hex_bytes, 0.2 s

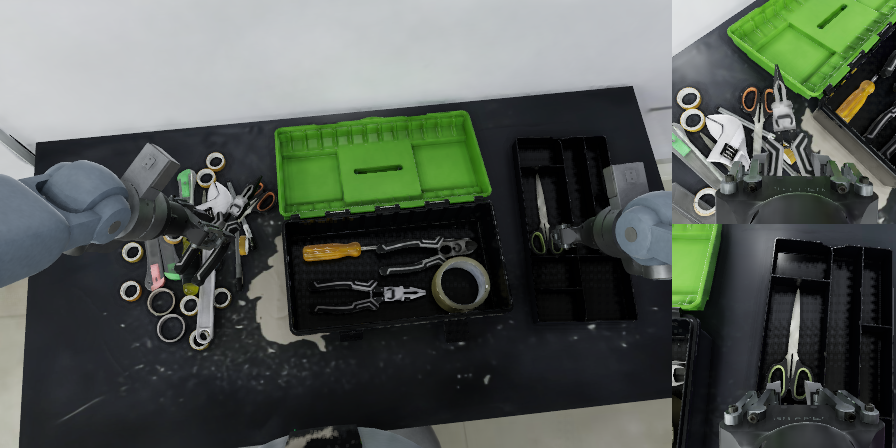R 391 942 277, -3 97 25, 99 0 12, 26. L -189 892 273, 35 92 17, 74 -16 -65, 48. Camera 1014, 0 95 30, 100 0 0

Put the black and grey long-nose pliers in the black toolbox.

800800800800800800BF488195E8517B77D8965F4C
